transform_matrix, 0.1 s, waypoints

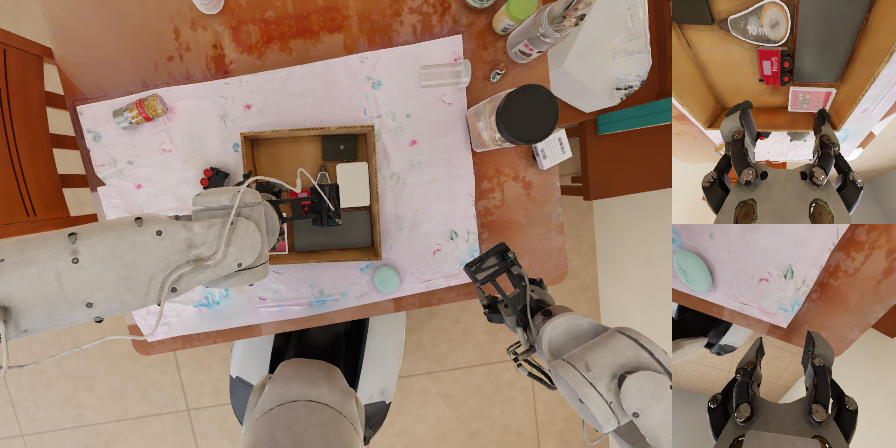R 316 -270 114, 12 12 -98, 71 -71 0, 54. L 367 141 89, 2 -3 -100, -97 -26 -1, 78. Camera 444 44 706, -13 -2 -99, 18 -98 0
right matrix: 0.695 0.708 0.124 0.316 0.698 -0.706 0.123 -0.270 0.175 0.001 -0.985 0.114; gripper: 0.054
left matrix: 0.261 -0.965 0.023 0.367 -0.965 -0.262 -0.032 0.141 0.037 -0.014 -0.999 0.089; gripper: 0.078

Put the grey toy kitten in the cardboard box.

right matrix: 0.694 0.709 0.122 0.315 0.698 -0.705 0.123 -0.269 0.174 0.000 -0.985 0.114; gripper: 0.053
left matrix: 0.252 -0.968 0.009 0.338 -0.967 -0.252 -0.037 0.187 0.038 0.000 -0.999 0.089
